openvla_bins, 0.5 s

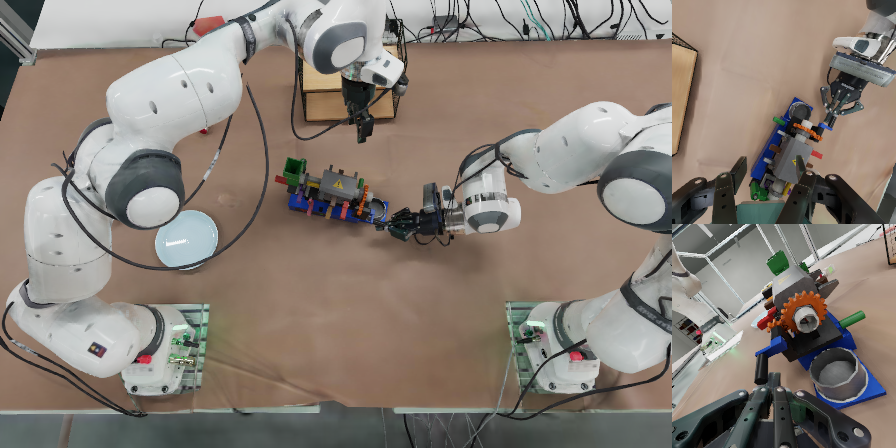R 125 7 1039, -94 8 34, 22 -60 77, 0. L 52 -231 916, 2 51 86, 31 81 -49, 59. Camera 1055, -2 -33 -94

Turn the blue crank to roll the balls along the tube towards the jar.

132 112 112 127 127 129 0 128 128 128 128 128 128 182
